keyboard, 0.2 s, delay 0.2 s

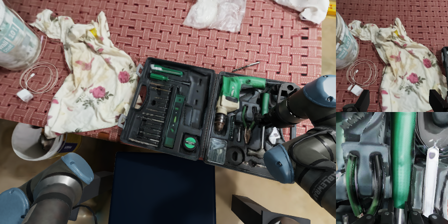R 326 689 115, -1 100 -7, 98 0 -19, 18. L -479 309 237, 6 89 46, 99 1 -15, 88. Camera 737, -6 97 24, 100 6 0

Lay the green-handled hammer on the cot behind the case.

R> d1 f2 s10 e1 x1
